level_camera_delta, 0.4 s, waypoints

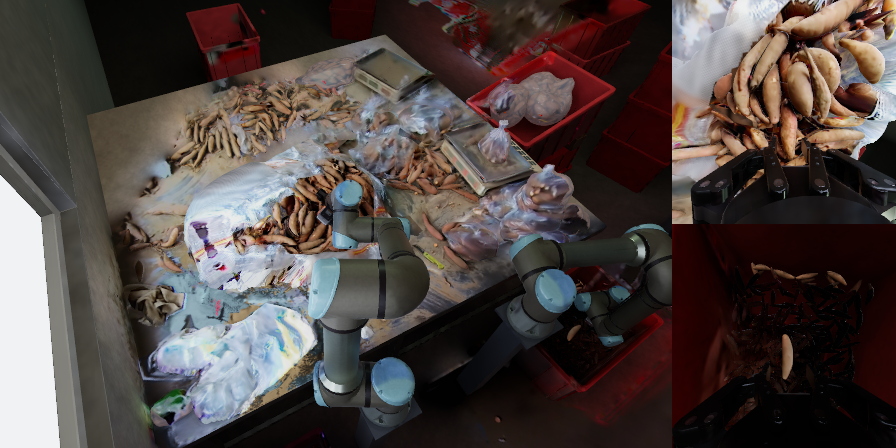R 1160 1781 757, -1 100 0, -65 0 76, 61. L -25 1103 914, -21 83 52, -75 -48 45, 43. Camera 2071, 0 80 61, 100 0 0

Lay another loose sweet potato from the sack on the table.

R501399500500500500499 L494522514500500500496
